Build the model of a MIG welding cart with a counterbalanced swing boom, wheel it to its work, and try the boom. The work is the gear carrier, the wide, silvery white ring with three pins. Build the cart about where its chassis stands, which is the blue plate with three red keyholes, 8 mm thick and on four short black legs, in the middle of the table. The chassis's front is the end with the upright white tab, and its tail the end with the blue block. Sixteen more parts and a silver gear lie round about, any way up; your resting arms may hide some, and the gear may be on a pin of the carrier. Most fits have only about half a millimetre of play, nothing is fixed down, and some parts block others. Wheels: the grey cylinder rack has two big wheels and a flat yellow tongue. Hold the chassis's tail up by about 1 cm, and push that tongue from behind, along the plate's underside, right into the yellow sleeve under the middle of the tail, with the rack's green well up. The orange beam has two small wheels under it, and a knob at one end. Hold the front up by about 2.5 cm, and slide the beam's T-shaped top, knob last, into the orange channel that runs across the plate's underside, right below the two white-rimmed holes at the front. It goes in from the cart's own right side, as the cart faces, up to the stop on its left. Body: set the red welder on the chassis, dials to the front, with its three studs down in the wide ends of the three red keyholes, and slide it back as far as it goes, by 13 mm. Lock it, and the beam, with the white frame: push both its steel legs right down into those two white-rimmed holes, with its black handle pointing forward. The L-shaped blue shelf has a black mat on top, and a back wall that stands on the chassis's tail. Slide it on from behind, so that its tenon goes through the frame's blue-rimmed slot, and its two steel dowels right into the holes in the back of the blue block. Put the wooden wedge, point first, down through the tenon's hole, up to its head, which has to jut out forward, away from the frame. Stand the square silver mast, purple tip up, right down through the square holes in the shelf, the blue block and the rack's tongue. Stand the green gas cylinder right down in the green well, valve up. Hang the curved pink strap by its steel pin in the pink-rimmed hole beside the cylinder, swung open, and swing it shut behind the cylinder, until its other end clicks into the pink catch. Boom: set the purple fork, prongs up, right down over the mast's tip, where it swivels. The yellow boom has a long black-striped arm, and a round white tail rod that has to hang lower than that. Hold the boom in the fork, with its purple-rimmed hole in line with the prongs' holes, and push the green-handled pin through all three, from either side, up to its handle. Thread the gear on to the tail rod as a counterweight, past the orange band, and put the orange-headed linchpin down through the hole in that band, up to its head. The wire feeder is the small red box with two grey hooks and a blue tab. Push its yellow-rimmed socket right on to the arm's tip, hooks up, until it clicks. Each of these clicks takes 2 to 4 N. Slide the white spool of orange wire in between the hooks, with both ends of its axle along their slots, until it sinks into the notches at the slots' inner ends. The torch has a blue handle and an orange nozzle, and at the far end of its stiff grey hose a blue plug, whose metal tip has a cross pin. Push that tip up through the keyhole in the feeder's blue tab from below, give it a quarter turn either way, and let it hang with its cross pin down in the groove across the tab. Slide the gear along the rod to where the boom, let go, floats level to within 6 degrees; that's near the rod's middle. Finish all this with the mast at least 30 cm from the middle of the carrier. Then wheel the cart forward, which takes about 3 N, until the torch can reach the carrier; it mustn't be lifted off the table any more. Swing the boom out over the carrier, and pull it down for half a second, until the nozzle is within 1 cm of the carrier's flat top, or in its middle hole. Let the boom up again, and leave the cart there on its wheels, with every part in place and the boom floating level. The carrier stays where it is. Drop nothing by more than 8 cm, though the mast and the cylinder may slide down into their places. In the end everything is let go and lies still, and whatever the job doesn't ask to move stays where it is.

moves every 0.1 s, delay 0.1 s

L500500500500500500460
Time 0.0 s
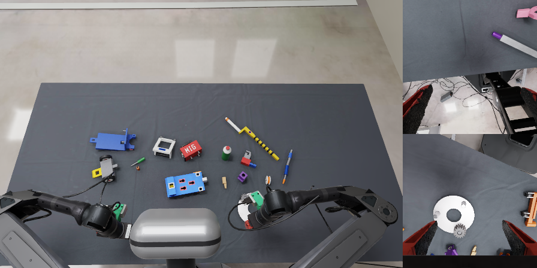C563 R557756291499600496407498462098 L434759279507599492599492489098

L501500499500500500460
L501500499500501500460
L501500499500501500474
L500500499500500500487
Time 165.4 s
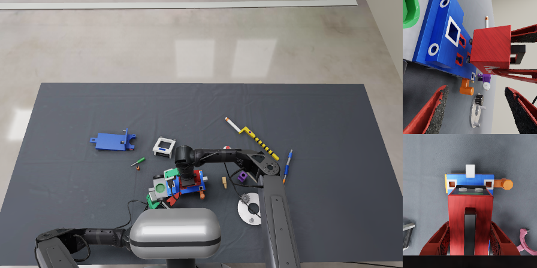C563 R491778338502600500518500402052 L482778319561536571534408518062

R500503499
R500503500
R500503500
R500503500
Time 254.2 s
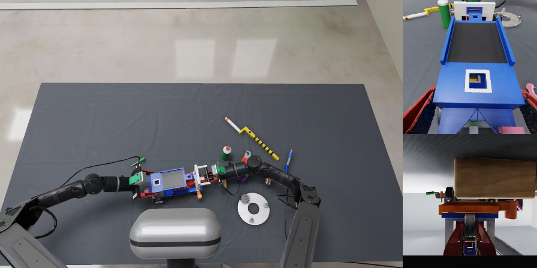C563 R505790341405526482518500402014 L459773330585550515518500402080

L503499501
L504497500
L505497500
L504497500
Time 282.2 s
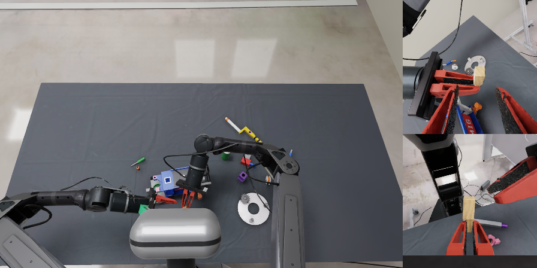C563 R489743300474554420405503532009 L482733298592539497475553419040

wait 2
L504502499
L507504498500501499500
L510505496
L510506497
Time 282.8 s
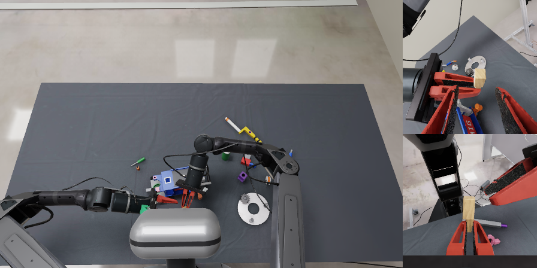C563 R489743300474554420406503533009 L483733298592539497475554420040

L509505497500501499500
L507504497
L506504498
L506503499
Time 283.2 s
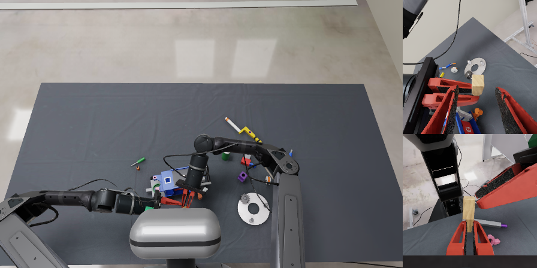C563 R489743300474554420406503533009 L486734296593537496474555420040

L506503499
L506503500
L505503500
L505503500
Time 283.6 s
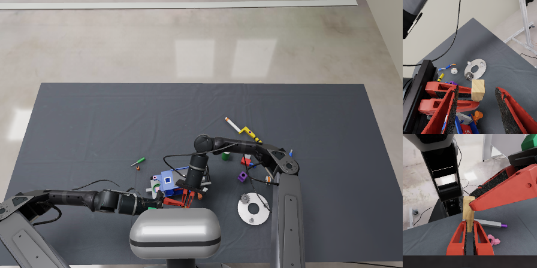C563 R489743300474554420406503533009 L488735296593537496474555420040

L504503500
L504503500
L503503500
L503503500
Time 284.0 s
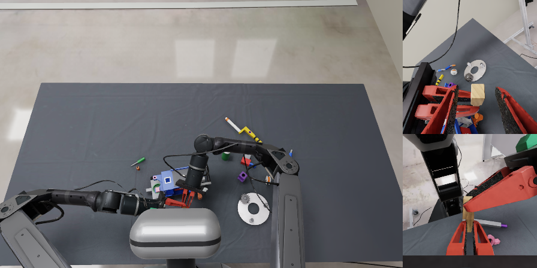C563 R489743300474554420406503533009 L490735296593537495474555421040

L503503501
L503503501
L503503501
L503503501
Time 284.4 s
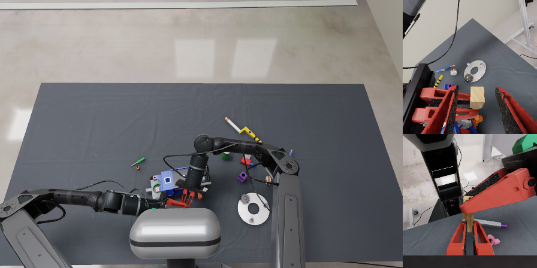C563 R489743300474554420406503533009 L491736295593537495474555421040

L502502501
L502502501
L502502502
L503503501
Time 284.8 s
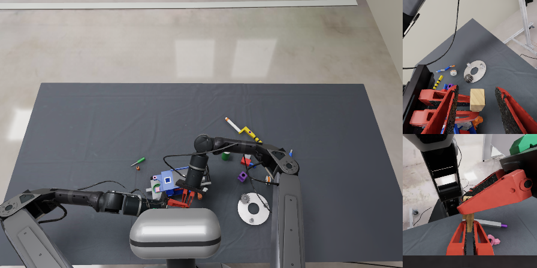C563 R489743300474554420406503533009 L491736295593537495474555421040

L503503501
L502503501
L501502501
L501502502
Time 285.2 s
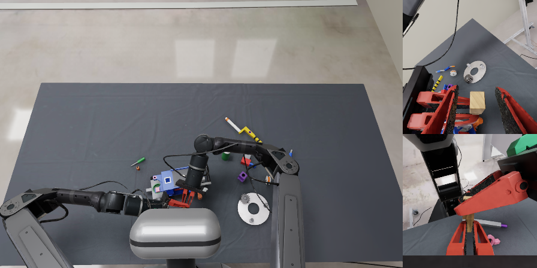C563 R489743300474554420406503533009 L492737295593537495474555421040

L500502502500500500460
L500502502500500500460
L500501501500500500473
L500500501500500500487
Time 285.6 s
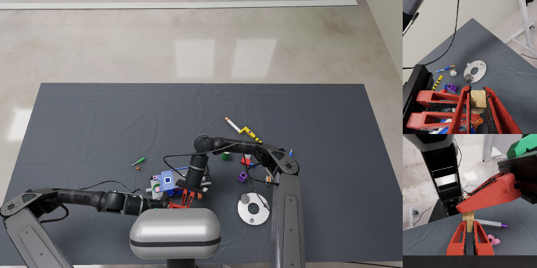C563 R489744300474554420406503533009 L492737296593537495474555421013

L500500501500500500487
L500500500500500500487
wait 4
R500500500500500500524
R500500500500500500524
R500500500500500500518
hold
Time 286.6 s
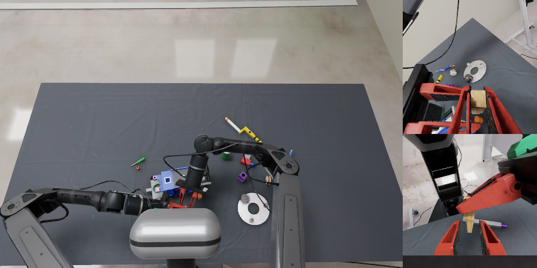C563 R489744300474554420406503533030 L492737296593537495474555420014

hold
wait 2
R502497505
R503493510
R505490516
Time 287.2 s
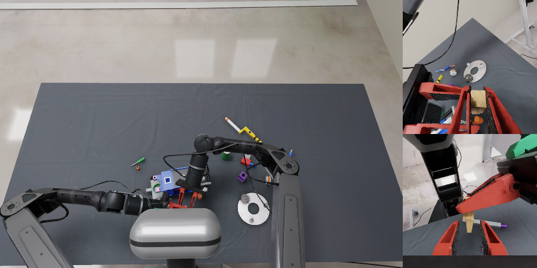C563 R489743301474553420406503533031 L492737296593537495474555420014

R506486521
R506488519
R505490516
R503495508
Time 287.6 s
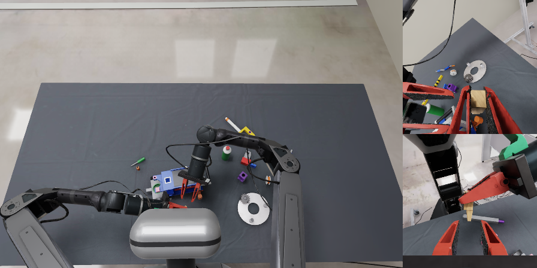C563 R491739308474553420406503533031 L492737296593537495474555420014

R501498503
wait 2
R503500502500501500500
R512503504501504499500
R525506506502508498500
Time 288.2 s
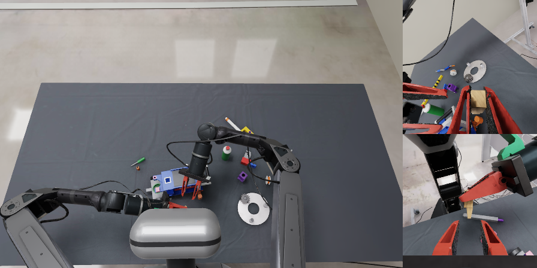C563 R492738309473553420406503534031 L492737296593537495474555420014

R540510509503512497500
R551513509503515497500
R558514506504518496500
R562515501504519496500
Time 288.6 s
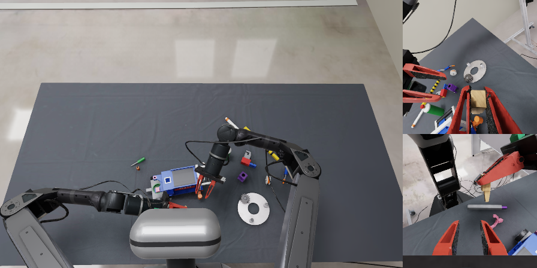C563 R506741311463558427412505548031 L492737296593537495474555420014

R563513495503520496500
R561512490503521496500
R558510485503520496500
R552508482503518496500
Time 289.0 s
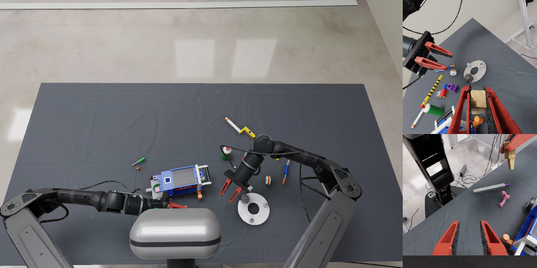C563 R528745309449563441427506569031 L492737296593537495474555420014

R544506481503516497500
R535504482502514498500
R526503485502511498500
R516503490501507499500
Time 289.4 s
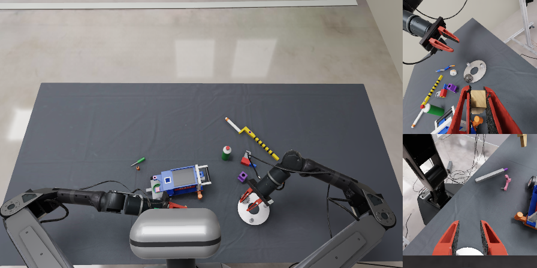C563 R543747303441567454443506582031 L492737296593537495474555420014

R507502495500503499500
R502501498
hold
hold
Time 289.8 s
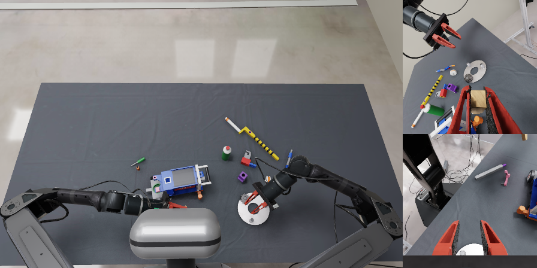C563 R545748301440567457447506584031 L492737296593537495474555420014

hold
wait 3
L502502506498499501490
L507508521493495502490
L514516540487489504490
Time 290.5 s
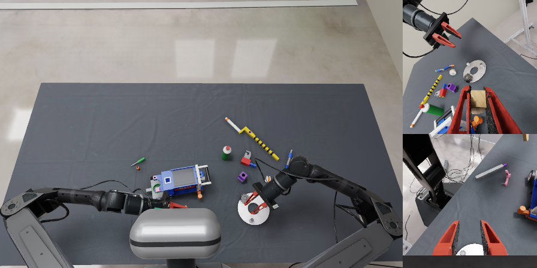C563 R545748301440567457446506584031 L493738297593537496475552419014

L521522554482485506490
L526523561480483506490
L529522563479482505490
L530520559479482504490
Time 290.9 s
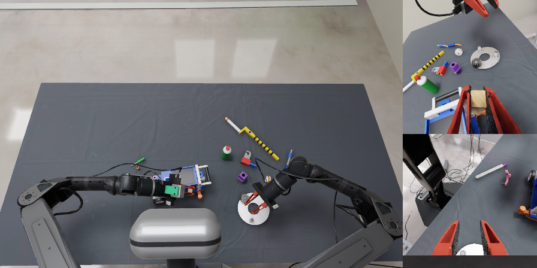C563 R545748301440568457446506584031 L499747319589545506493526404014

L528517551481483503490
L523511538486487502490
L516506523492493501490
L509501509497497500490
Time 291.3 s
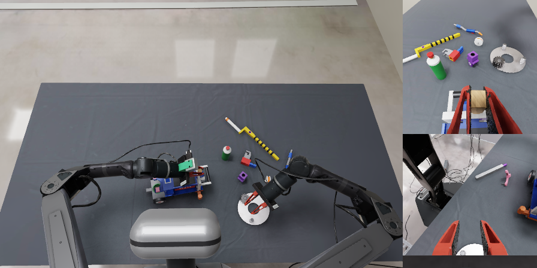C563 R545748301440568457446506584031 L507754338585550513514503401014

L503499502
hold
hold
hold
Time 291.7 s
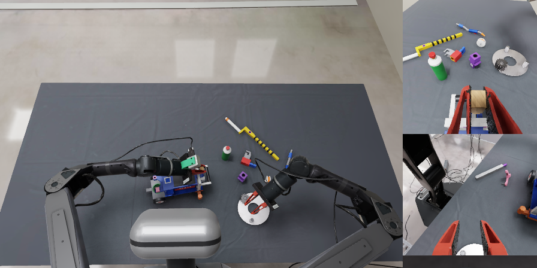C563 R545748301440568457446506584031 L508754340585551514516501401014

hold
L499501501
L499503501
L499504501
L499504500
L499503500
L499504500
L499504500
L498505500
L498504500
L498504501
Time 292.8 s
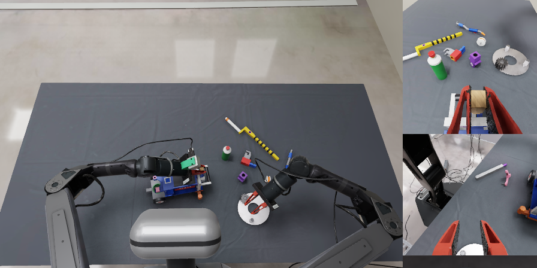C563 R545748301440568457446506584031 L508755339585551514516501401014

L499504501
L499505500
L499505500
L499504500
